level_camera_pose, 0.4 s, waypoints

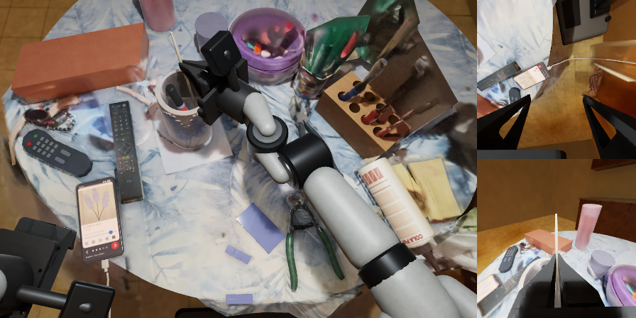R -65 443 323, -77 14 62, 63 -1 78, 3. L -219 445 -8, 0 100 -1, -23 -1 -97, 89. Camera 638, 5 94 35, 100 -5 0
R484611331423514562563499578003 L445611248500600499477499403089

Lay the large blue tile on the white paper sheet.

R484611331423514562562499578020
